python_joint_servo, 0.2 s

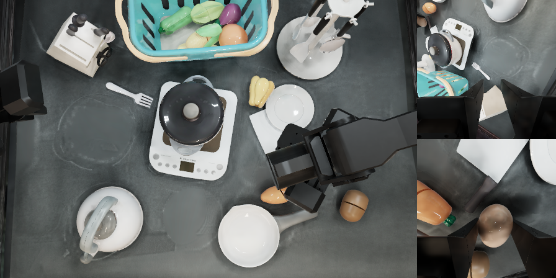R joints 12 100 60 -55 -6 49, -89 -206 20, -8 -12 -99, 83 -56 0, 41. L joints 5 50 57 -72 0 83, 11 270 183, 2 -42 -91, -17 89 -42, 25. Camera -110 9 706, 12 -1 -99, -6 -100 0
right.servo_j([0.213, 1.750, 1.044, -0.962, -0.110, 0.848])
right.gripper.move(0.041)
left.servo_j([0.090, 0.879, 0.994, -1.250, -0.006, 1.444])
left.gripper.move(0.025)

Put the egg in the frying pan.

right.servo_j([0.213, 1.732, 1.070, -1.004, -0.110, 0.848])
right.gripper.move(0.035)
